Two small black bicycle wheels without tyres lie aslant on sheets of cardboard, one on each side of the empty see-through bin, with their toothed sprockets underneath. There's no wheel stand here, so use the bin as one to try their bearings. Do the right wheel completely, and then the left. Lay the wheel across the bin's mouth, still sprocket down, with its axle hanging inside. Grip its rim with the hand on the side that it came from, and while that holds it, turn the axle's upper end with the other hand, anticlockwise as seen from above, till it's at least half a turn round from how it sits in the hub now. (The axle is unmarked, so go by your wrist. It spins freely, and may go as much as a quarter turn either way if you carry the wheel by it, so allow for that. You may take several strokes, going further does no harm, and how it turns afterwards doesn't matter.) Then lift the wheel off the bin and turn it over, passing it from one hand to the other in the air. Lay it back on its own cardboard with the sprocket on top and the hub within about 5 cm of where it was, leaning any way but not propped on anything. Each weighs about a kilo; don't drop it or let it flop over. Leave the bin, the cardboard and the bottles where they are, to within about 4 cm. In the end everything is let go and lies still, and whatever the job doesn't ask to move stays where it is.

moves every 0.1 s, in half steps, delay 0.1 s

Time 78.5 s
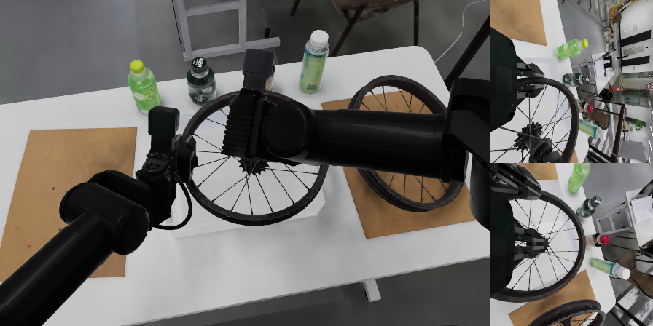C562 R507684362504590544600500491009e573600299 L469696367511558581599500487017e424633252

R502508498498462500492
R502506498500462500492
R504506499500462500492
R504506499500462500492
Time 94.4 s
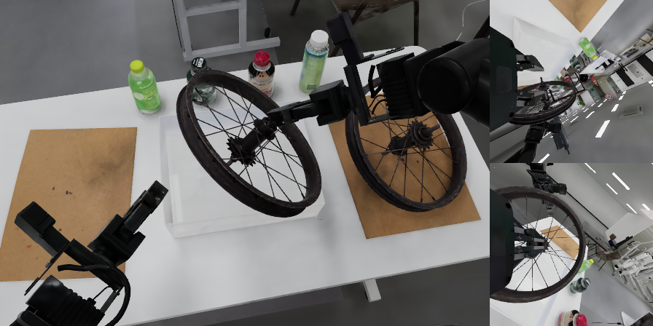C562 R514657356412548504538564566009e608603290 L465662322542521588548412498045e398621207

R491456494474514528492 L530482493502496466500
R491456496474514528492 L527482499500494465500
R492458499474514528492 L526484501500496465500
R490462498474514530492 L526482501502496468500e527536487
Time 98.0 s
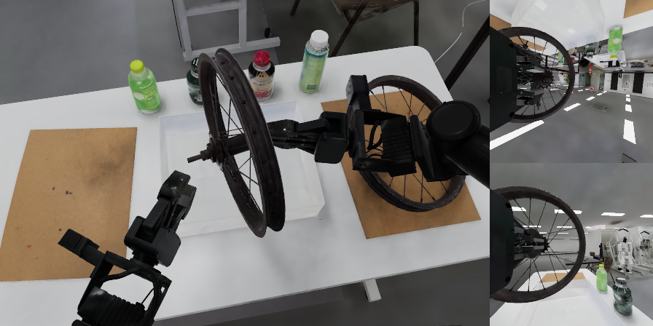C562 R511655347400498507498600498009e606619284 L479653326539493592491400496035e412638204

L513498531
L512500525
L510502522
L508502520
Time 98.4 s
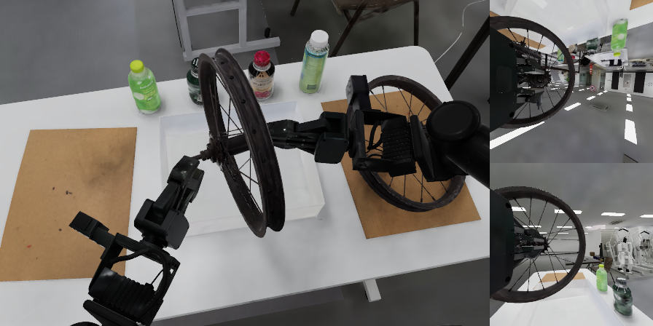C562 R511655347400498507498600498009e606619284 L481653332539493592491401496033e415641209

L509502516
L507502516
L507502516
L508504514
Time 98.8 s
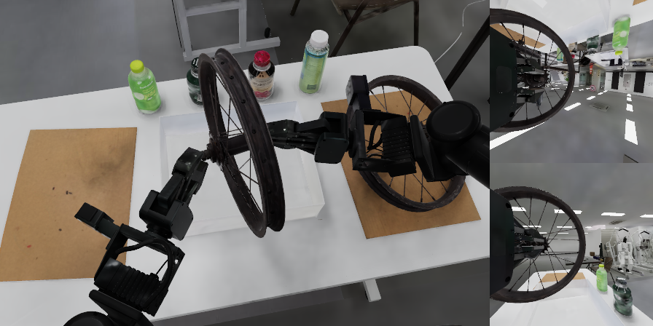C562 R511655347400498507498600498009e606619284 L482652335539492592491401496033e416642211

L506504511
L503504507500500502467
L502504502500500502467
R500504498 L502500500500500500479
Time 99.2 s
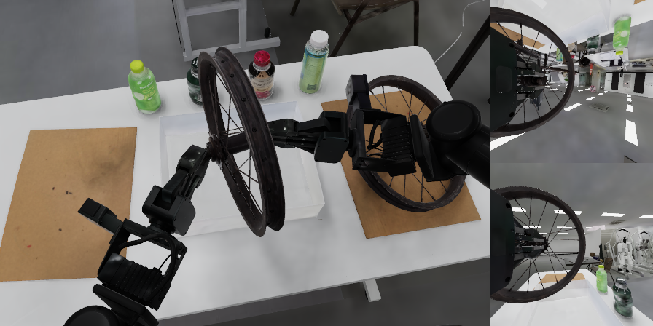C562 R511654347400497508497600498009e606619284 L483653336539493592491400496018e417643212

R500506498 L502500500500500500483
R500506498 L502500500500500500483
R500506498 L502498500500500500483
R500504498
R500504498
R500504498
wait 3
R500502498500498500540
R500502500500498500540
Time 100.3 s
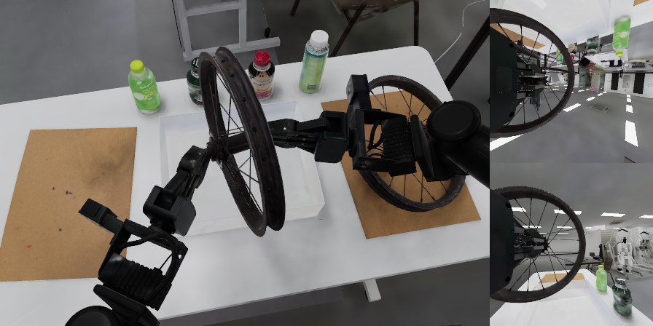C562 R511654347400496507496600499016e606619284 L483654336539494592492400497018e417643213

R500504500500500498533 L500496502
R504510501498500498514 L498494502
R504508499 L498494502
R500504500 L498494502
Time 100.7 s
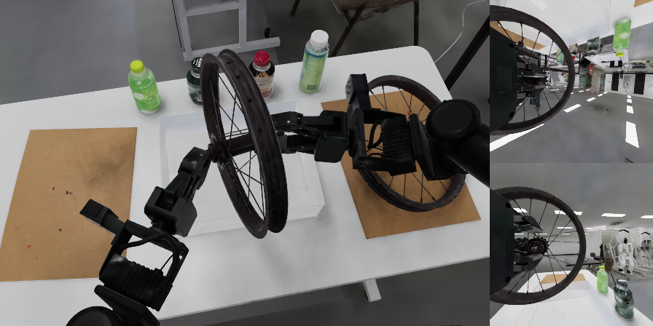C562 R511654347400497507497600498049e606619284 L484654336539494592491400497018e417643212

L498494502
L498496502
R525502499 L492496500500500502490
R549502497 L486494499499500506490
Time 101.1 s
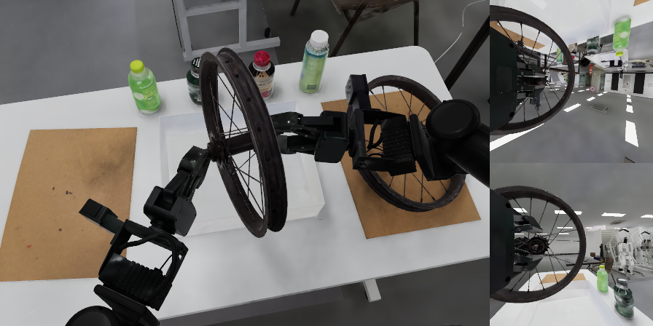C562 R512654346400497506496600498049e607618284 L483653336539494592492400497018e416642212

R561504499 L462488499493498515490
R557502499 L440482497488494522490
R549502499500502498540 L425478496487492524490
R543502500500502498540 L428476495487494524490
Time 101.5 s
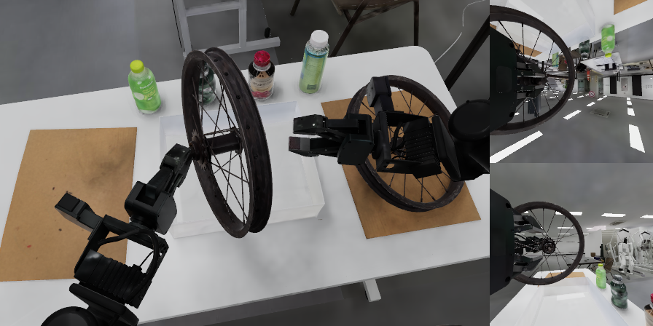C562 R523655346400497507497600498061e611617283 L472651336536506593505400505018e409636211

R531500498500500500540 L442482495488496522490
R529502497500500500527 L437486500490494522490
R533502498500500500515 L431488501488494522490
R531502500500500500506 L430488503490494521490
